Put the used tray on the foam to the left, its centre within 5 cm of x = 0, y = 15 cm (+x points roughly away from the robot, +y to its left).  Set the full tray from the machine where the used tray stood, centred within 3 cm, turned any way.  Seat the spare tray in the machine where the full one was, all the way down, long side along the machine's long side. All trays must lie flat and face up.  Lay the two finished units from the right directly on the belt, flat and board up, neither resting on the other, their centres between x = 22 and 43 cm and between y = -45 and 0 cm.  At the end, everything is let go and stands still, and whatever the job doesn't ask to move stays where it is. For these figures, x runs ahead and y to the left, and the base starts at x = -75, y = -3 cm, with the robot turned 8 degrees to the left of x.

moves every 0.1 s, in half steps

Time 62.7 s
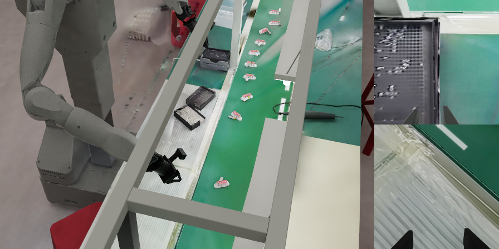C543 R494863557552581526546500411039e369779574 L532843760555582485473500404019e445757852 E500558

R428506500501490502500
R426508501499490502500
R427504498501490502500
R429500496500492500500
R432498493500492500500
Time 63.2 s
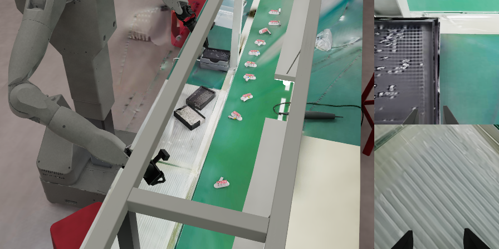C543 R477865557549582530553500415039e358773570 L532843760555582485473500404019e445757852 E500558

R429500496501490502500
R429502498499490502500
R432500499500492500500
R431500497500492500500
R429502496501492502500
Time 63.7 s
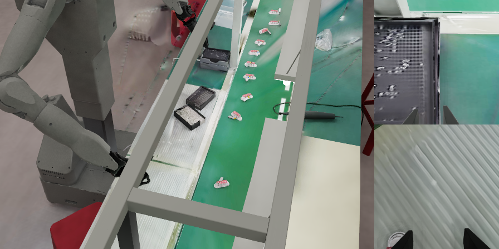C543 R461866556546582534560500420039e349763567 L532843760555582485473500404019e445757852 E500558

R433502497501492502500
R458498498498494501500
R467498498498494501500
R469494500
R471494499502496499500
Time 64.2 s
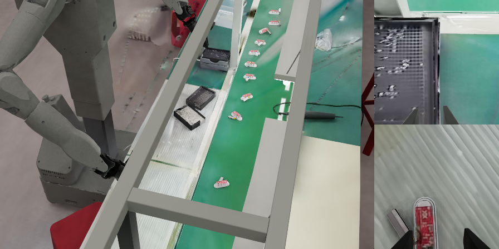C543 R451866556544582536564500423039e345756565 L532843760555582485473500404019e445757852 E500558

R468498498
R481498499
R484498502500498500500
R488494501
R486494502500496500500
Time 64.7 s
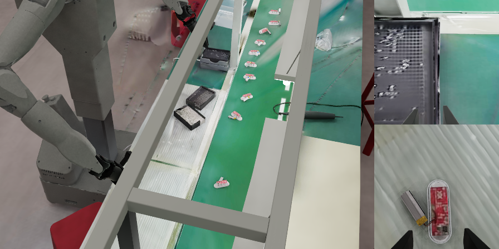C543 R446867556543582537565500424039e344752564 L532843760555582485473500404019e445757852 E500558

R485496500e494490500
R485496500
R488498503
R491500504
R497498505
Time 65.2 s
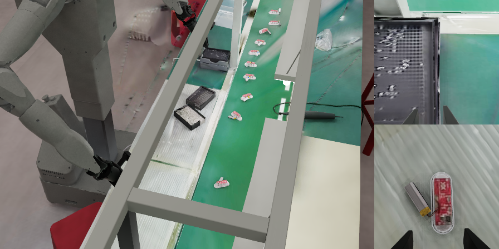C543 R444866555543582537565500424039e343751563 L532843760555582485473500404019e445757852 E500558

R501496504
R501496504
R501496502
R501496502
R501496502
R501496502
R500496500
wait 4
R515504509500498500491
R527512518500498500491
R535514522502498499495
R537512522
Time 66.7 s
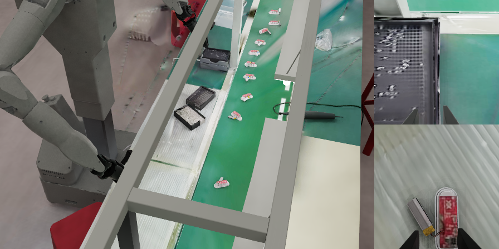C543 R448869559542582539567501426030e344756565 L532843760555582485473500404019e445757852 E500558

R531510515
R522504505
R517504504500498500500
R513506503
R516508504
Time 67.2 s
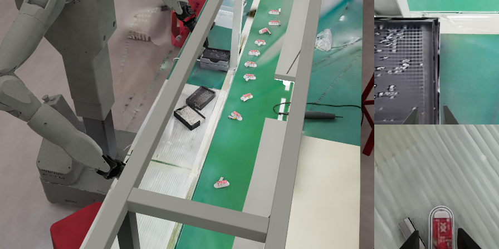C543 R452871561542582539568500427030e345761567 L532843760555582485473500404019e445757852 E500558

R512506505
R507508502
R506510500
R506510500
R504506501498500501471
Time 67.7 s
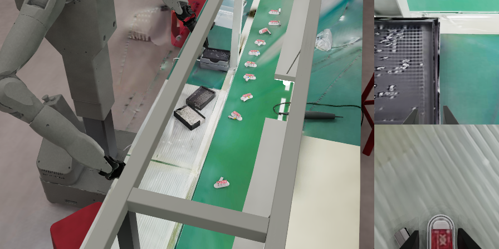C543 R453873562542582539568500427022e346764568 L532843760555582485473500404019e445757852 E500558

R502500499498500501471
R501498498500500500486
R501500498500502500486
R502498499500502500486
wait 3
R503498497
hold
R502472499
R502446499
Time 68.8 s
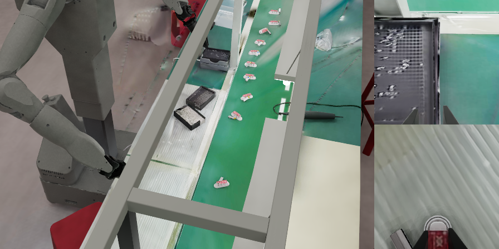C543 R453871563542582539567501426015e346764568 L532843760555582485473500404019e445757852 E500558

R526442504498502501490
R544454501496504501490
R559476514499508498490
R566488524503508497490
R568496524501508498490
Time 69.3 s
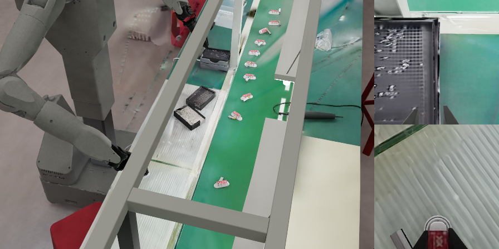C543 R464864564544583536563500422015e349764567 L532843760555582485473500404019e445757852 E500558

R570496521501508498490
R569494517501508498490
R568494513499508498490
R568494515499508498490
R570494517501508498490
